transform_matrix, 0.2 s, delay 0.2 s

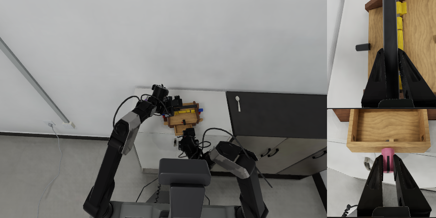R 350 -55 20, 83 15 -54, 15 -99 -5, 15. L 476 -10 117, 39 -69 -61, -90 -14 -41, 17. Camera -84 50 927, 56 2 -83, 3 -100 0
right matrix: 0.540 0.152 0.828 0.350 0.041 -0.987 0.154 -0.055 0.840 -0.049 -0.540 0.020; gripper: 0.015
left matrix: -0.200 -0.901 0.385 0.476 -0.709 -0.139 -0.692 -0.010 0.677 -0.411 -0.611 0.117; gripper: 0.017

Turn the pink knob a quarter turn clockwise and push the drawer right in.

right matrix: 0.537 0.151 0.830 0.363 0.061 -0.988 0.140 -0.055 0.841 -0.024 -0.540 0.020; gripper: 0.000
left matrix: -0.182 -0.911 0.370 0.474 -0.719 -0.133 -0.683 -0.009 0.671 -0.390 -0.630 0.109; gripper: 0.000
